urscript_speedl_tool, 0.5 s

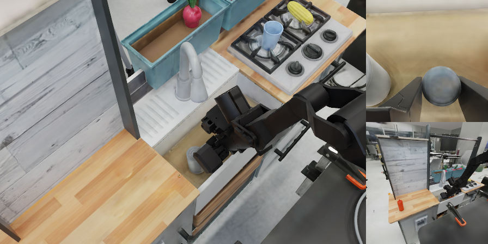R 87 890 460, -31 89 34, 72 -1 69, 24. Camera 966, 0 86 50, 100 0 0

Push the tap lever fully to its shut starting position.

speedl(in_tool([0.001, -0.001, 0.000, 0.01, 0.00, -0.01]), a=5)
rq_move(130)
